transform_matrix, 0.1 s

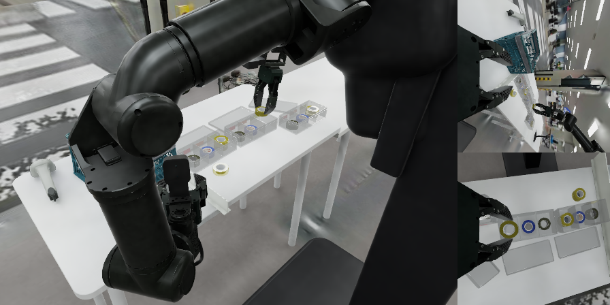R 468 -245 85, 4 18 -98, 98 -22 0, 54. L 253 311 174, 79 -55 -26, -57 -82 1, 61. Camera -291 667 709, 59 -56 -58, -69 -72 0
right matrix: 0.211 0.977 0.044 0.468 0.960 -0.215 0.177 -0.245 0.182 0.005 -0.983 0.085; gripper: 0.054
left matrix: 0.220 -0.572 0.790 0.253 -0.142 -0.820 -0.554 0.311 0.965 0.010 -0.262 0.174; gripper: 0.061

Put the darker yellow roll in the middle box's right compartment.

right matrix: 0.212 0.977 0.036 0.468 0.962 -0.215 0.169 -0.255 0.173 -0.001 -0.985 0.058; gripper: 0.040
left matrix: 0.222 -0.572 0.790 0.253 -0.143 -0.820 -0.554 0.311 0.965 0.010 -0.264 0.174; gripper: 0.060
